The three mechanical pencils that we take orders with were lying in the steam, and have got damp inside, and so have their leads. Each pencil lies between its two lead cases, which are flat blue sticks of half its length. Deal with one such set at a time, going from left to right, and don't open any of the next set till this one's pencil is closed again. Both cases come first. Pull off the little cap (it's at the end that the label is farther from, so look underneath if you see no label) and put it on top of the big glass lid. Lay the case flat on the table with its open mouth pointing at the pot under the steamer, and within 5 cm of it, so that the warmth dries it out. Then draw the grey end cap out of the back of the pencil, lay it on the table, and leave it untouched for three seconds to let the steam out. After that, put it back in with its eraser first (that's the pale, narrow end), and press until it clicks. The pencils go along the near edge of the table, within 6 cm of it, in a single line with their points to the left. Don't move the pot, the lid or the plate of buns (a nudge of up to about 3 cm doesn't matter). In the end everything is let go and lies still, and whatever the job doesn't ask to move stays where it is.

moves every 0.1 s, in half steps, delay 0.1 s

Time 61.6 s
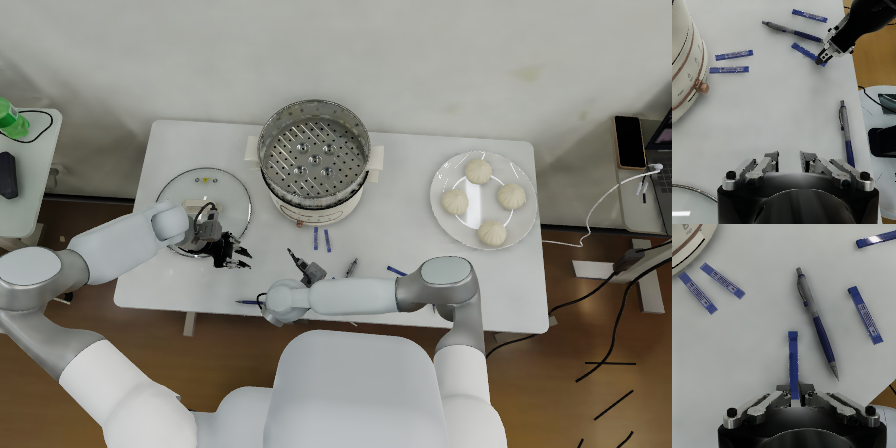C569 R491843327524593528576500435010e560741306 L444826344550586495493498400026e374697294

R500444506494482500490
R505458516488456503490
R508476519482434503490
R518488527482428503490 L506500500
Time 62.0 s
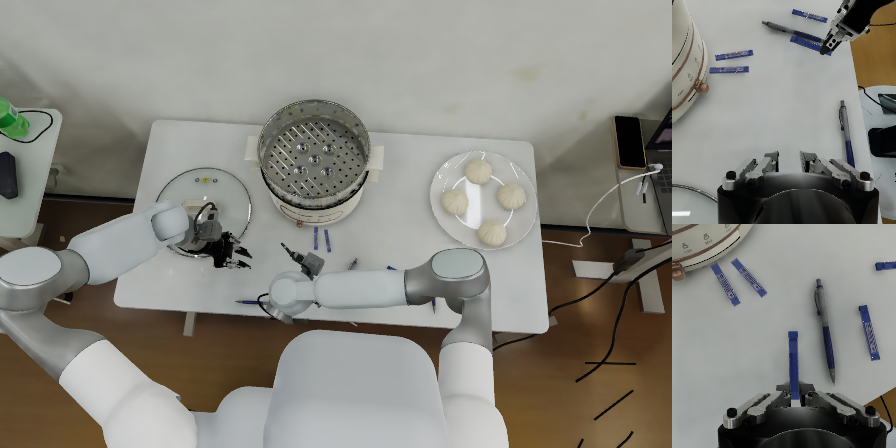C569 R490835327516595526590497456010e565735309 L444826344550586495493498400026e374697294

R518492527484424503490 L512500499
R520494526488422505490 L530502498
R520494524490420505490 L546504496
R522492526495420506490 L558504493
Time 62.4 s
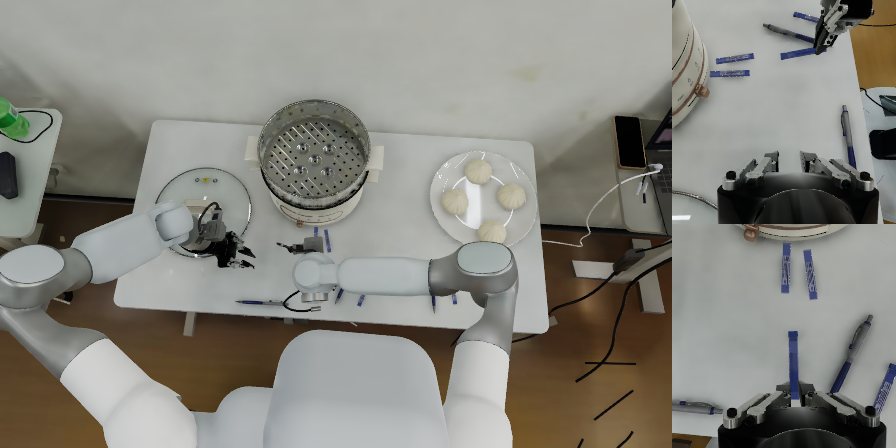C569 R491834331499598519599498514010e575726309 L447826344550586495494498400026e375698295

R520492528497422508490e544456494 L558506493
R524494528501422508490e542458493 L560506493
R522496528503422510490 L560506493e515518517
R524496524507422511490 L560504493e515520515
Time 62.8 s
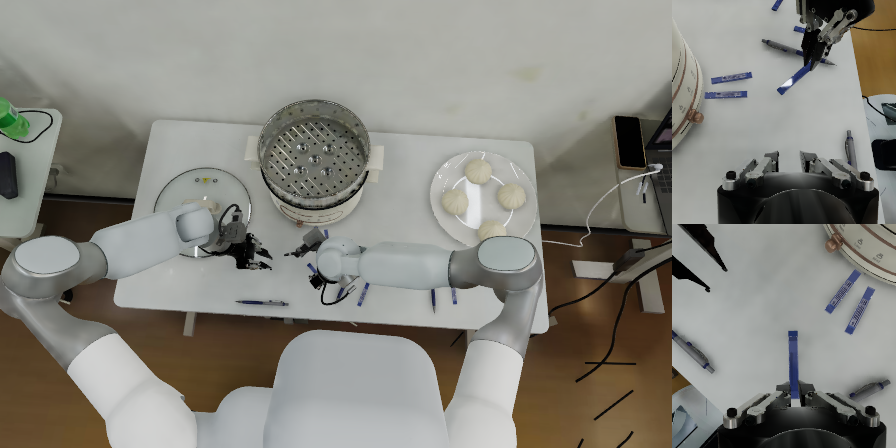C569 R493833335482598511574506567010e581716309 L459827344550586495494498400026e379699300

R527494532511416511490e495410512 L560504493
R526496526513420511490e491422511 L558504493
R526496526515422511490 L554504494
R519496516511448507490 L538504495
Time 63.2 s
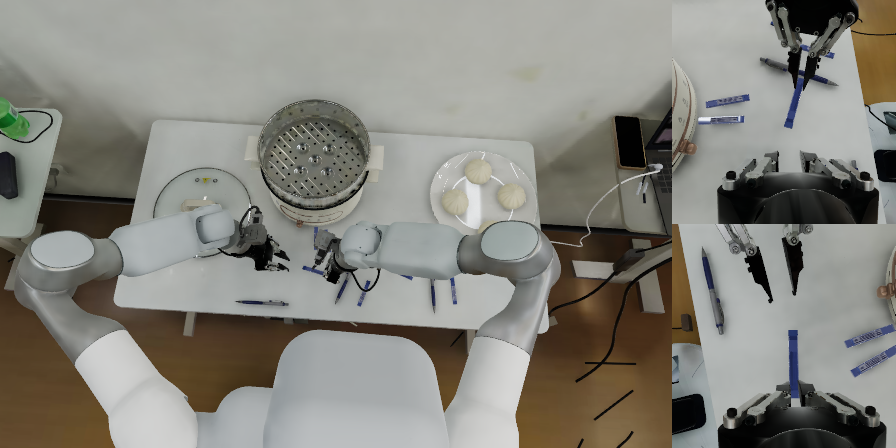C569 R495832340466594504524505597010e581702311 L470828343550586495494498400026e383702303

R515498513506474503490 L522502496
R504498504502490502490 L506502500
hold
hold
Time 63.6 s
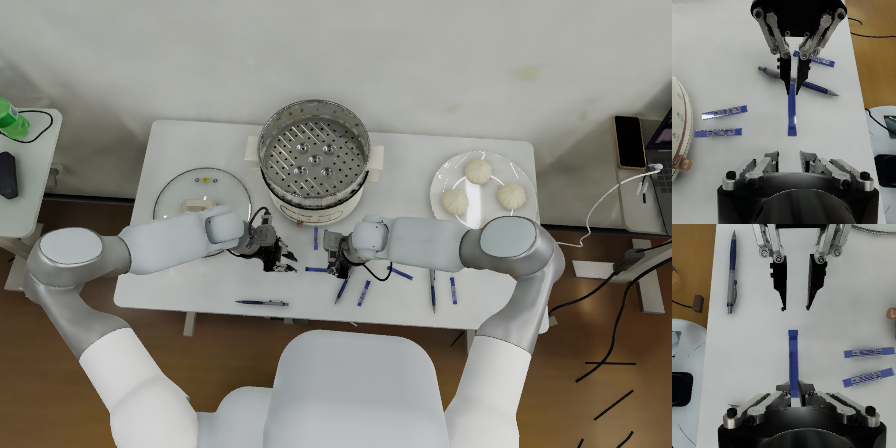C569 R497832342463593501505501600010e580698311 L474829342551586495493498400026e385703305

hold
L504502500
L508504497
L518508495
L525512492
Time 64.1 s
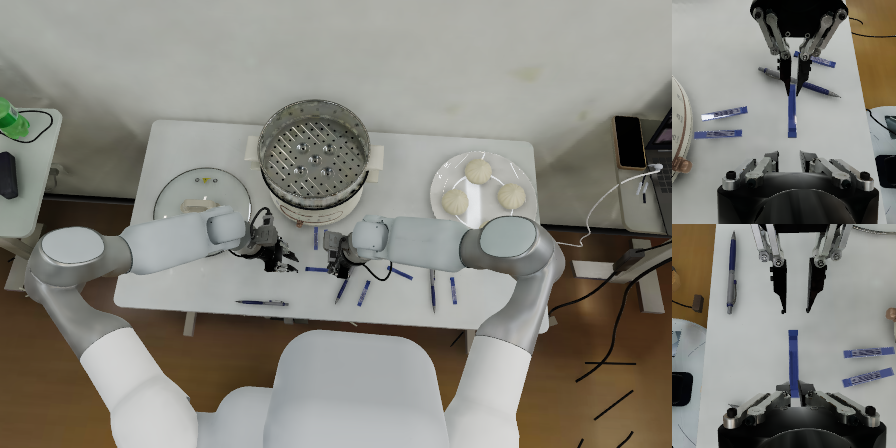C569 R497832342463593501505501600010e580697312 L475829342550586495494498400026e386703306

L529512492
Re490490503 L527512492
Re490490503 L516508497
L506504498
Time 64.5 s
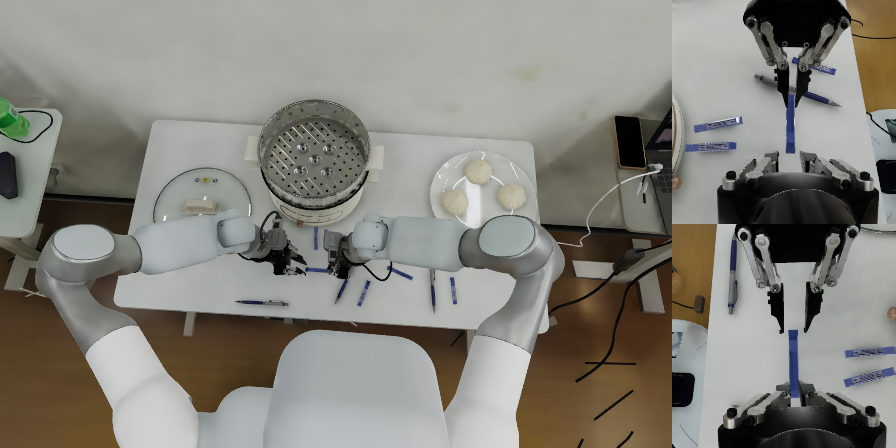C569 R497832342463593501506502600010e580697312 L481831341550586495493498400026e388705308

L500502502500498500474
L500500502500498500474
L500500500500500500483
L498500500500500500491
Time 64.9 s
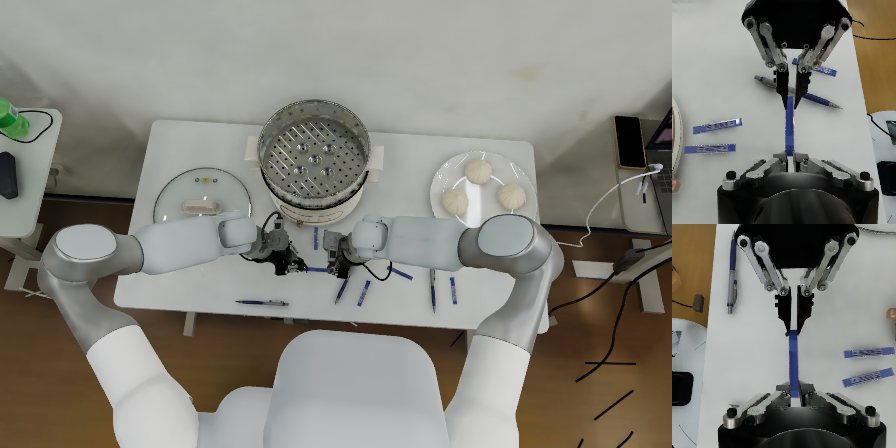C569 R497832342463593501505501600010e579696312 L481832341551586495494498400009e389706308

R504502500 L494500500500500500491
R510502499 L490500501500500500491
R516500499 L484500501
R522500500 L480500502
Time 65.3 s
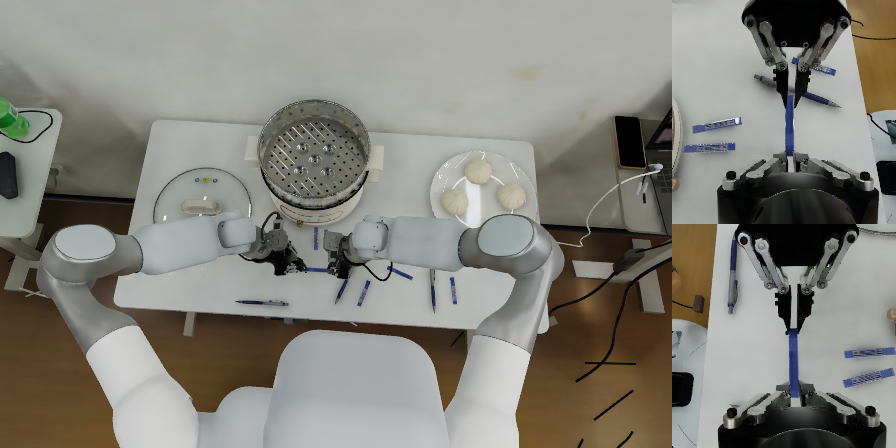C569 R497832342463593501505501600010e580696312 L480832340551586495494498400009e388706308

R518500501 L482500503
R514500497 L486498505
R508500495 L492498505
R504498498 L494498504
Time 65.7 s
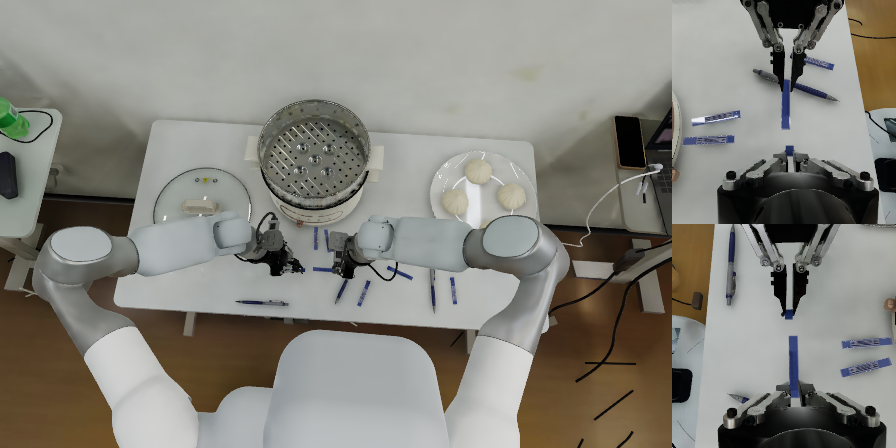C569 R500832342464593501506501600010e581696311 L478832340551586495494498400009e387705307

L496498504
L496498504
L496498504
L496498504
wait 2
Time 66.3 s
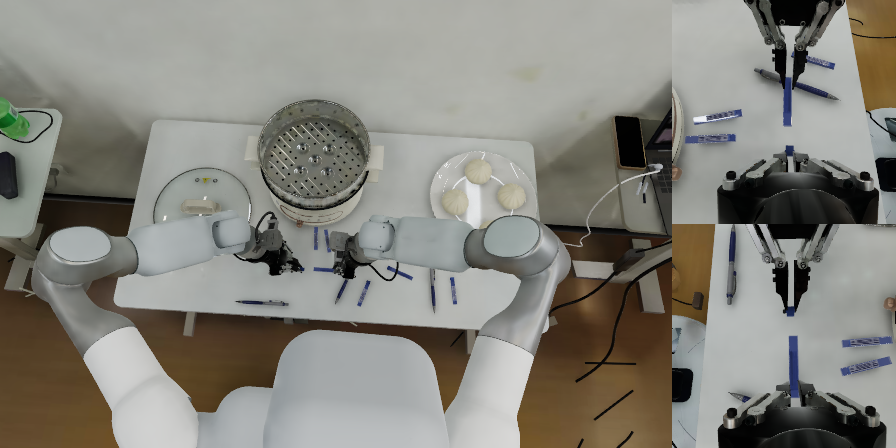C569 R501832342463593501506501600010e582696311 L477832341551586495494498400009e387705306

hold
R500502504500506498490 L488500505500498500491
R501504508500514498490 L477500508500494500491
R502508522498538496490 L436502523500484502491
R507512532495560492490 L403500536500476504491
R507514538498572494490 L377500546500470504491
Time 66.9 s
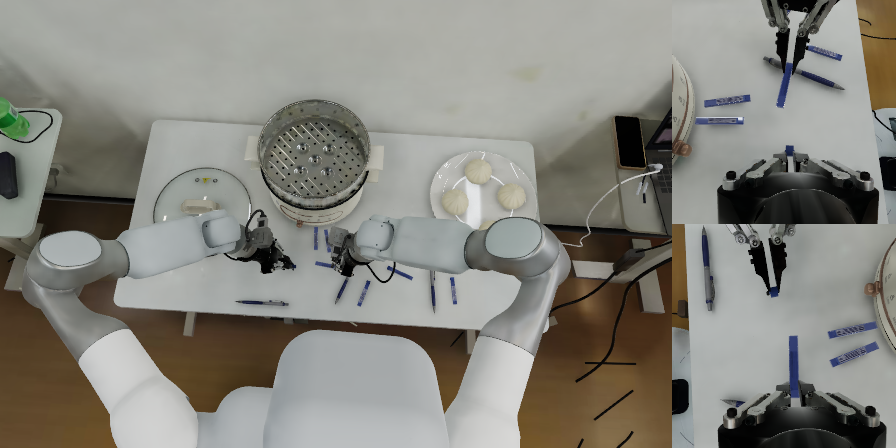C569 R502833345467594507525501597010e582698311 L469832344550586499501498400009e383704303

R505516542500576496490e500538500 L374500549500468502491e443506437
R509520537500578500490e494536500 L368502549500466502491e446512434
R507518542504576500490 L367504547500466502491
R505520538504572504490 L371504547500468500491
